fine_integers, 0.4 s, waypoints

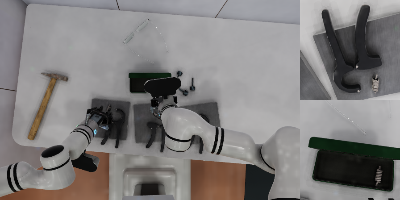R 359 -51 78, 31 5 -95, 11 -99 -1, 23. L 316 159 83, 38 -14 -91, 35 94 0, 22. Camera 303 -5 868, 6 0 -100, -2 -100 0
35947,-5139,7847,-30675,-1665,-4914,2251,31555,15921,8262,4800,26874,-979,2210

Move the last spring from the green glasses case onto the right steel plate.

38029,-5657,7725,-31239,1984,-4369,2341,31578,15912,8275,4790,26881,-991,2302
